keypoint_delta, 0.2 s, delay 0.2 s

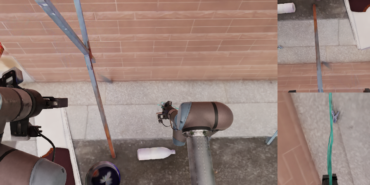R 173 1326 617, -25 74 63, -28 57 -77, 5. L -286 593 296, 2 88 48, -100 1 2, 88. Camera 1631, 0 87 49, 100 0 0

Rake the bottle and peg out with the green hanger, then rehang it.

R462496372498503496501498504
